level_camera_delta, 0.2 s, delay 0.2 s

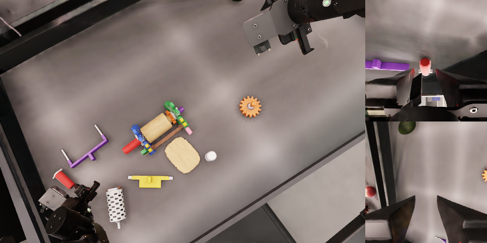R 177 438 311, -22 88 43, 47 48 -74, 33. L -337 727 -73, -56 68 47, -64 1 -77, 38. Camera 767, -1 98 19, 100 1 0

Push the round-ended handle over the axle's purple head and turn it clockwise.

R500500500500500500501 L498503501500500500501
